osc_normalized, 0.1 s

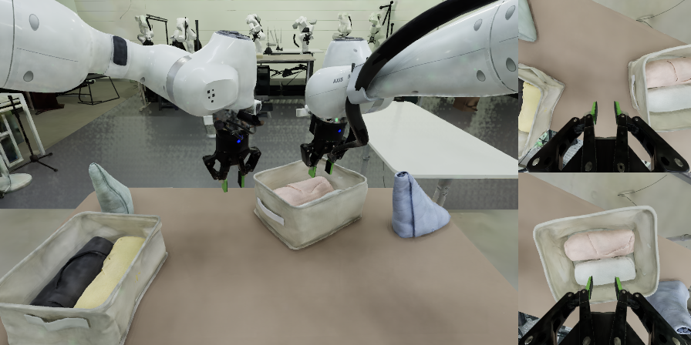R 607 -179 175, 16 6 -99, 38 -92 1, 49. L 520 56 185, 16 6 -98, 40 -92 1, 38. Camera -101 -14 556, 88 1 -48, 0 -100 0

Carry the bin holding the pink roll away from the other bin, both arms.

[0.052, -0.077, 0.001, -0.002, -0.001, 0.018, -0.10, 0.021, -0.067, 0.006, 0.002, 0.005, 0.030, 0.13]
